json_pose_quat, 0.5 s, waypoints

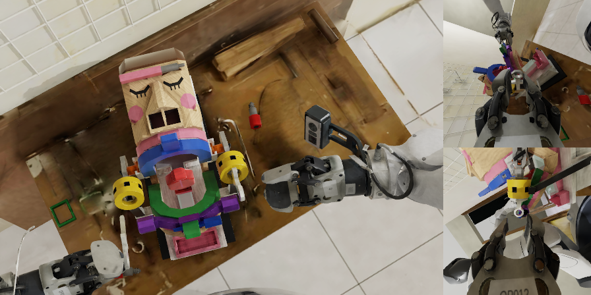R 326 -111 231, 16 99 -7, -46 1 -89, 33. L 272 134 216, 9 -98 -16, -40 11 -91, 22. Camera 175 1 1114, 25 -6 -97, -25 -97 0
{"right": {"position": [0.326, -0.111, 0.231], "rotation": [0.674, -0.695, 0.226, 0.107], "gripper": 0.033}, "left": {"position": [0.272, 0.134, 0.216], "rotation": [0.099, 0.185, -0.737, 0.642], "gripper": 0.022}}

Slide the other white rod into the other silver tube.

{"right": {"gripper": 0.034}, "left": {"position": [0.283, 0.116, 0.248], "rotation": [0.107, 0.225, -0.702, 0.667], "gripper": 0.009}}
